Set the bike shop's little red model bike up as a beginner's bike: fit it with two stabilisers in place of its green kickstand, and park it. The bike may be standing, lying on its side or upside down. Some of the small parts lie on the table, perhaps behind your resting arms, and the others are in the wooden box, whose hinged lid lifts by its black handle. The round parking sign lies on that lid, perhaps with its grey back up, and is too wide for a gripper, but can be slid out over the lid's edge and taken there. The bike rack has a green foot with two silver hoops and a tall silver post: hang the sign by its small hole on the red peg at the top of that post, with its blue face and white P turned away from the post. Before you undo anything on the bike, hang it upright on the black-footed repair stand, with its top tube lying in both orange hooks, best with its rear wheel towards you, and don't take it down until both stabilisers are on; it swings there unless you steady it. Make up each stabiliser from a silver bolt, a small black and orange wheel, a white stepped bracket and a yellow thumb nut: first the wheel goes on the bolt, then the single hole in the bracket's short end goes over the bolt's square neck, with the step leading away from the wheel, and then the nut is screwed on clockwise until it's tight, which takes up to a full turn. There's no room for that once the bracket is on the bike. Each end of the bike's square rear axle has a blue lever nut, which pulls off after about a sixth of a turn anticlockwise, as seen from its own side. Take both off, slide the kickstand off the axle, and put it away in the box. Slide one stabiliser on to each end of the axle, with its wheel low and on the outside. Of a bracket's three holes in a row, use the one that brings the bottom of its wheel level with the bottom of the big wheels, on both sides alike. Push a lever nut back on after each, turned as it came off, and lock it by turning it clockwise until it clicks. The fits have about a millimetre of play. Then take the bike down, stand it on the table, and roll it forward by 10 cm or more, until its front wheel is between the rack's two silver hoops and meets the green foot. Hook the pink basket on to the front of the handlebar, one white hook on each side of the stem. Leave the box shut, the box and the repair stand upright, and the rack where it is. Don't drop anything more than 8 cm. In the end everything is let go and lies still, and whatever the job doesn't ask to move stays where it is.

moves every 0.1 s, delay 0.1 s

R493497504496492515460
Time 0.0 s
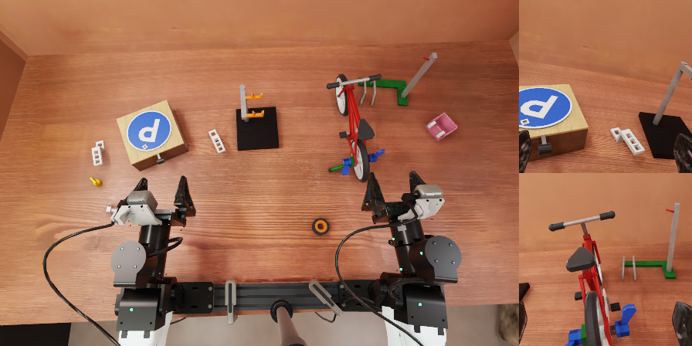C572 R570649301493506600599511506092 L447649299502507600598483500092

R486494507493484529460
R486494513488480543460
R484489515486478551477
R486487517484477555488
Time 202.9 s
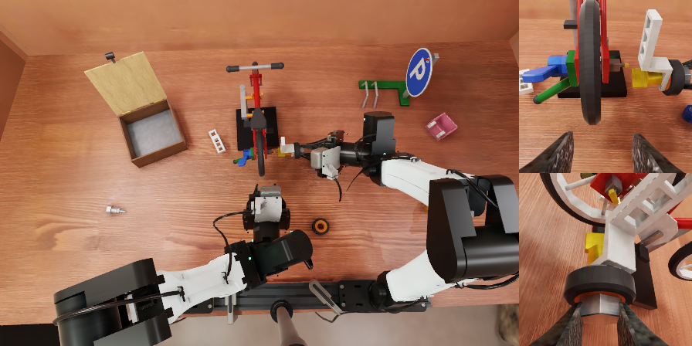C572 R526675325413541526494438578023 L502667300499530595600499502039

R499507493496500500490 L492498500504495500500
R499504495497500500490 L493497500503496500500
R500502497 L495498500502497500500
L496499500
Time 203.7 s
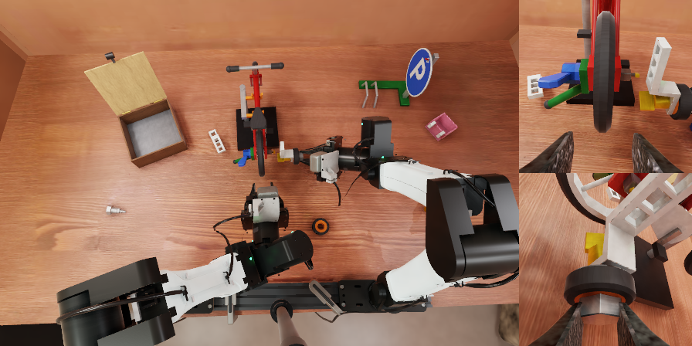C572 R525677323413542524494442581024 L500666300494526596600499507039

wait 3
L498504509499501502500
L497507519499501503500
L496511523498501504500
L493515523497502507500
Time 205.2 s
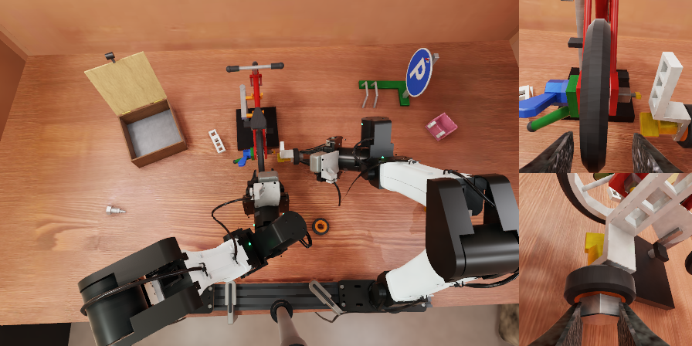C572 R525677323413542524494442581024 L501667309494525597600497507039

L496506500
L498504500
L499502501
hold
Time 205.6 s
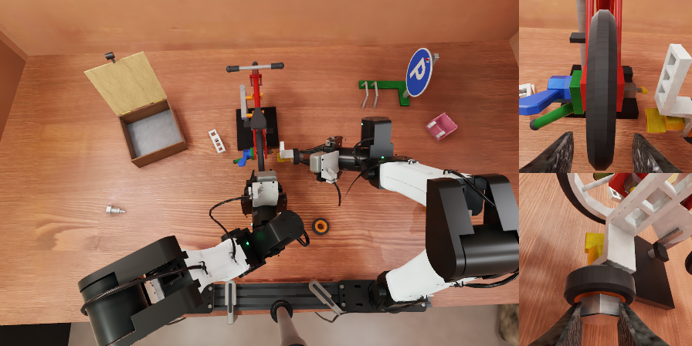C572 R525677323413542524494442581024 L500668310494526596600499506039

hold
hold
L499500500500499500469
L499500500500499500469
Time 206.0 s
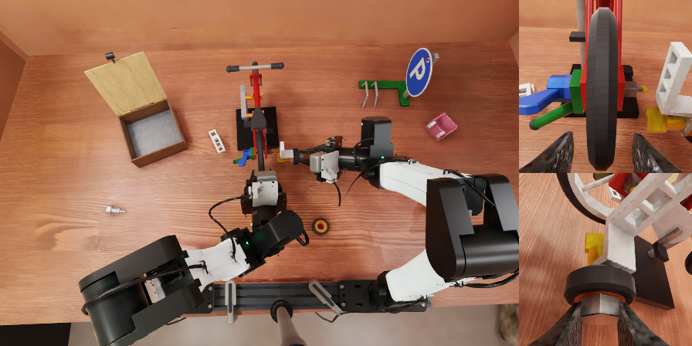C572 R525677323413542524494442581024 L500669310495526596600500506023

L500500500500499499486
L500500500500499499494
L500500500500499500494
L500499500500499500494
hold
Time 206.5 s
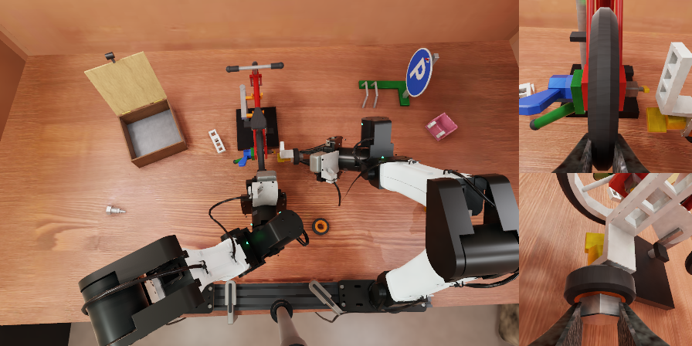C572 R525677323413542524494442581024 L500669310494526596600500506015

hold
hold
hold
hold
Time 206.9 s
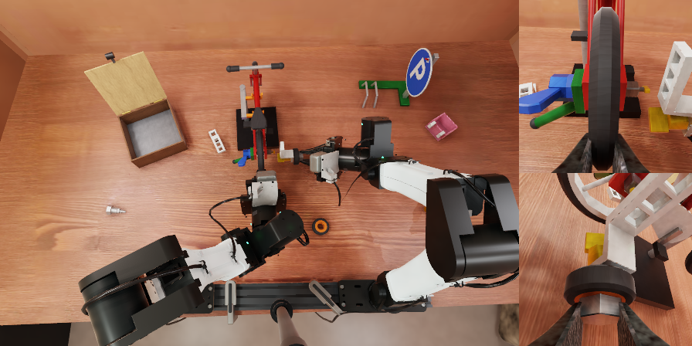C572 R525677323413542524494442581024 L500669310494526596600500507015

hold
R496500500
R493501500499501501490
R491501500500500501490
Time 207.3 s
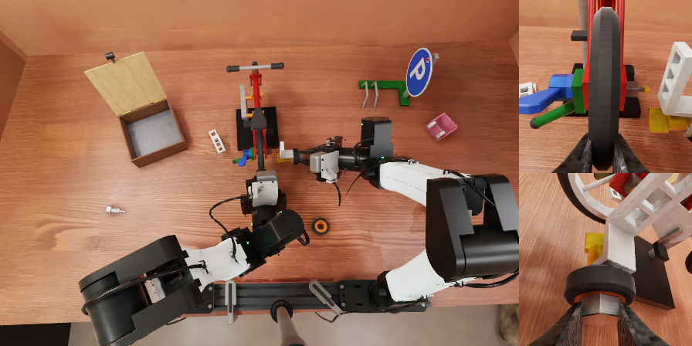C572 R525677323412542524494441580024 L500669310494526596600500507015

R489501500500500501490
R493502501
R496503501
R498504501497502500490
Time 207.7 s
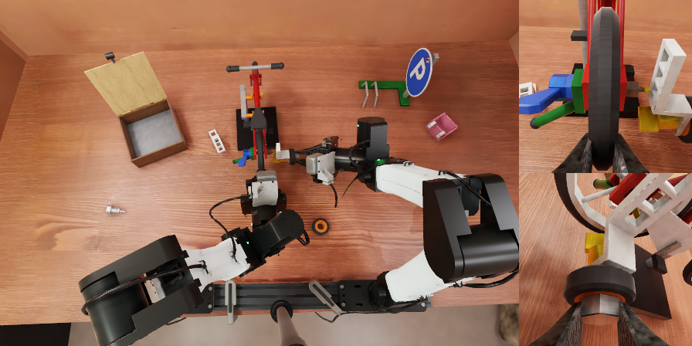C572 R523677322412540524494439579024 L500669310494526596600500507015

R498504502498502500490
R498504502
R499504502
R499504501
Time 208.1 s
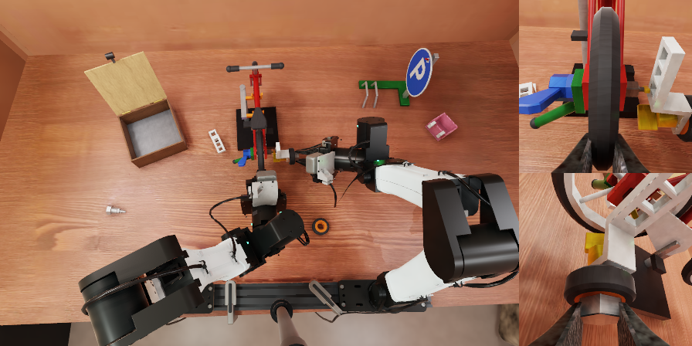C572 R523677323412540524494439579024 L500669310494526596600500507015

R500503501
hold
hold
R498501500
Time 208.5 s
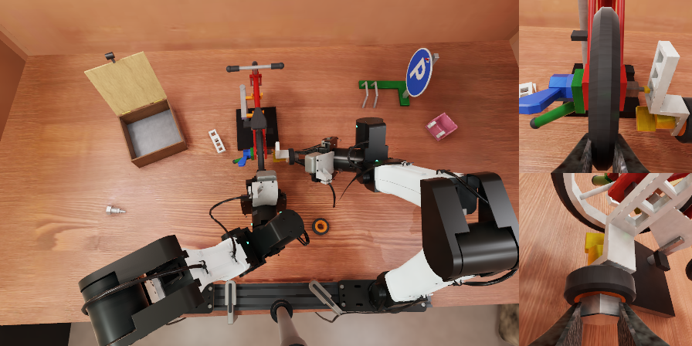C572 R522677323412541525495441580024 L500669310494526596600500507015

R495500500
R496500499
R498500499
hold
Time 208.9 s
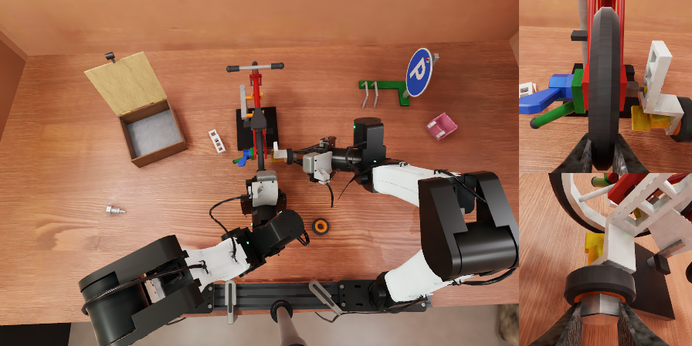C572 R521678323412541525495440580024 L500669310494526596600500507015

hold
hold
R497500500
R494500500499500500490
R492500499
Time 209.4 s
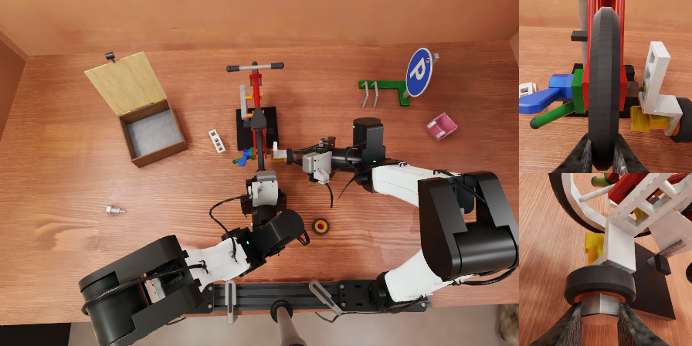C572 R521678323412541525495440580024 L500669310494526596600500507015

R492500499
R491499499
R491499499
R494500499
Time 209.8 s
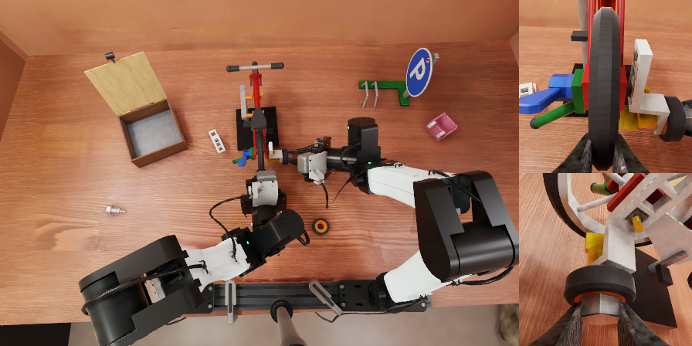C572 R517677323412541524495441580024 L500669310493526596600500507015

R498500499
hold
hold
hold
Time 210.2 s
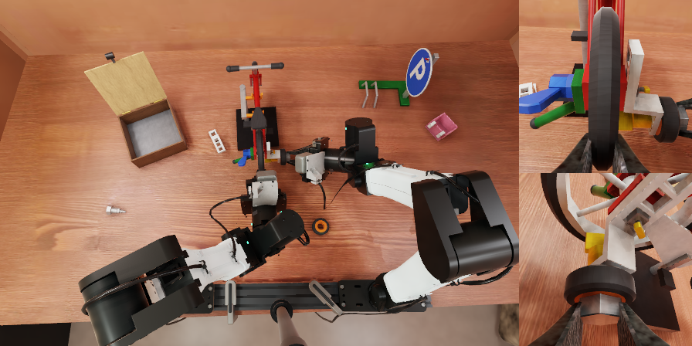C572 R517677322412541524495442581024 L500669310493526596600500507015

R499499500501499500520
R499499500501499500520
R499499500501499500515
hold
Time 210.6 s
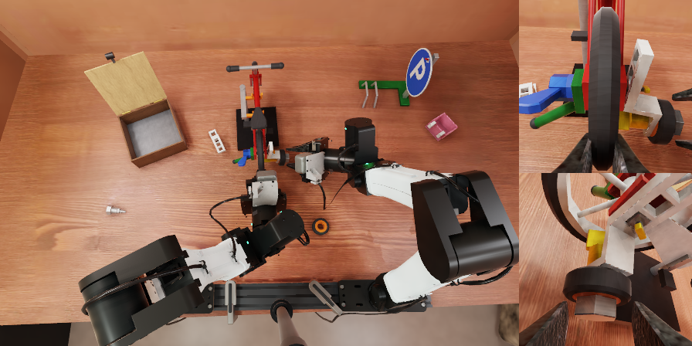C572 R517677322412541524495442581042 L500669310493526596600500507015

R513491499502500501500
R526483498502501501500
R536484501494517501480
R539484507488532501480
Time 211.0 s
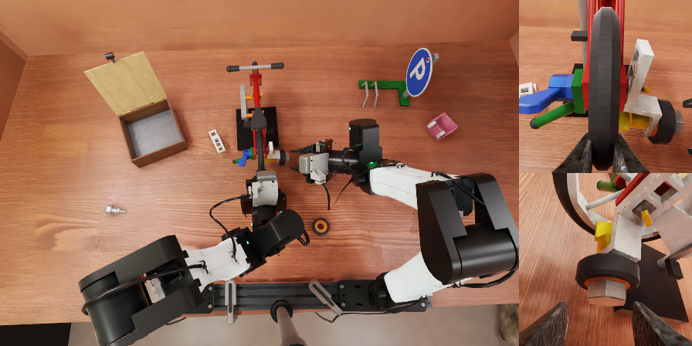C572 R521677321413543525497445583037 L500669310493526596600500507015

R529493504480542502490
R522502503474548503500
R521507502472552504500
R521508502472554505500
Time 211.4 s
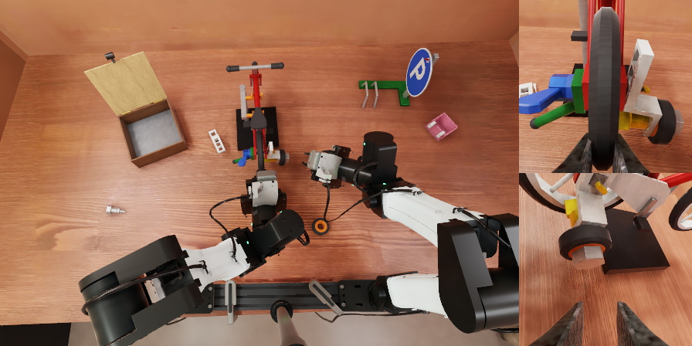C572 R528675320425548546527458587023 L500669310493526596600500507015

R523500509476555506500
R524492513479556507500
R524493511480556507500
R523491510481555507500
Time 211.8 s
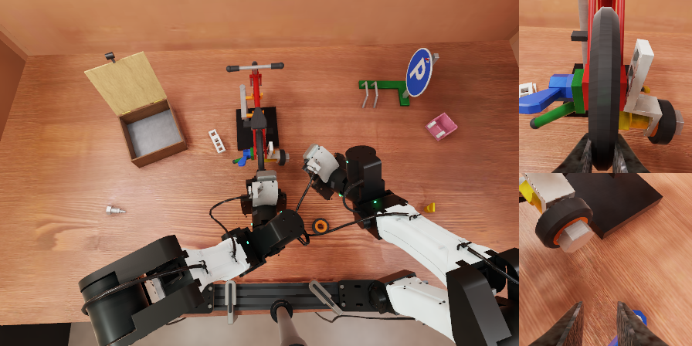C572 R531679316453565560570486570023 L500669310493526596600500507015

R520489513483554506500
R517486515485553506500
R513485515488547505500
R511489513489541503500
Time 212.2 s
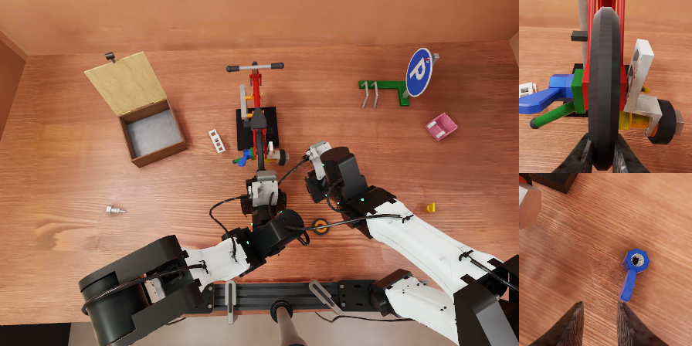C572 R534682314481582554594500534023 L500669310493526596600500507015

R510494509493531501500
R508497507496523500500
R506495508500514500500
R503491510502509500500
